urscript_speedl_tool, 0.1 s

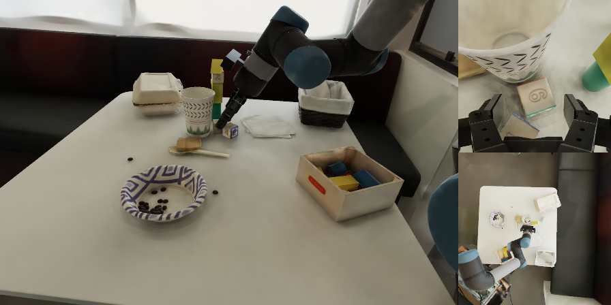R -5 316 682, -49 87 10, 20 1 98, 56. Camera 355, 2 52 85, 100 -3 0

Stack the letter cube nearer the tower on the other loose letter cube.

speedl(in_tool([0.000, 0.001, 0.011, 0.00, 0.00, 0.00]), a=5)
rq_move(87)
